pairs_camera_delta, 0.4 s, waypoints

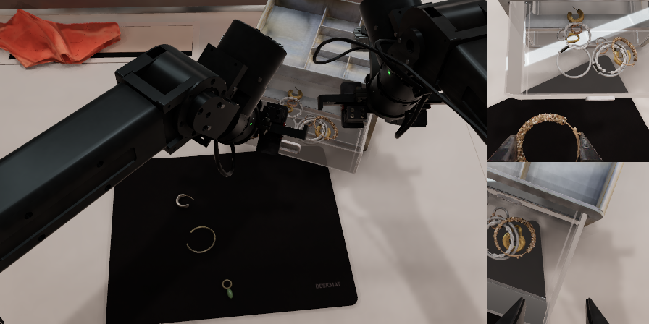R 181 -62 696, 1 20 98, 100 -1 -1, 38. L 5 -51 668, 19 -2 98, 95 24 -18, 42. Camera 713, -1 -56 -83

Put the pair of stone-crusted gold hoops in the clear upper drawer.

R: position x=+57 y=+29 z=-38 rotation rx=+3.0 ry=-3.9 rz=-4.4 grip=-1 | L: position x=+45 y=-38 z=+53 rotation rx=+5.8 ry=+1.9 rz=+0.4 grip=-6
